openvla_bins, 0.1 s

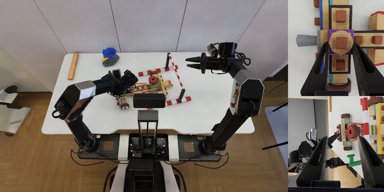R 232 -172 808, -85 -16 50, 38 45 81, 43. L -131 -38 896, -9 -4 99, 98 -20 8, 31. Camera 859, -2 -47 -88

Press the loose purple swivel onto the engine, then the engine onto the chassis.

128 128 128 128 128 128 114 128 127 129 129 128 130 0
